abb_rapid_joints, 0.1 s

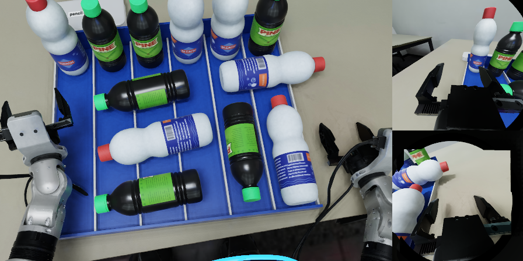R joints -10 -29 -24 12 29 20 28, 345 -279 28, 95 15 -26, 8 -96 -25, 83. L joints -24 44 -19 17 -43 -12 24, 394 312 109, 95 31 1, 31 -95 -8, 83. Camera 103 27 675, 36 -2 -93, -5 -100 0
T_ROB_R: MoveAbsJ [-9.7,-28.7,-24.4,12.4,29.3,20.3,28.1], vmax, fine, tool0;
T_ROB_R: g_MoveTo 82.8;
T_ROB_L: MoveAbsJ [-23.6,43.9,-18.9,16.6,-43.5,-12.0,24.1], vmax, fine, tool0;
T_ROB_L: g_MoveTo 82.8;

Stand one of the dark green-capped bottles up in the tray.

T_ROB_L: MoveAbsJ [-26.1,40.7,-15.7,7.4,-55.0,-2.1,32.1], vmax, fine, tool0;
